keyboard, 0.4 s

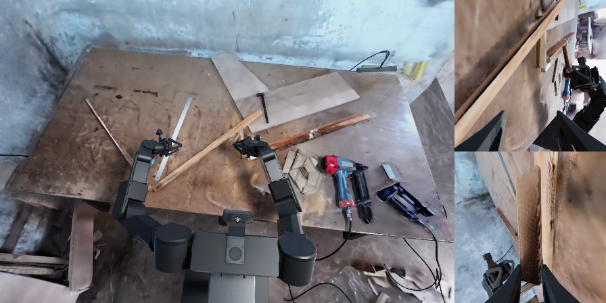R 69 1119 658, -77 47 43, 27 85 -44, 20. L -242 1103 630, 83 48 29, 49 -87 2, 50. Camera 1271, 2 88 48, 100 -2 0

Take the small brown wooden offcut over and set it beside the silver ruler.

R> a44 r19 s16 i10 q14 j18 x20 L> d64 r13 w2 k1 q3 l18
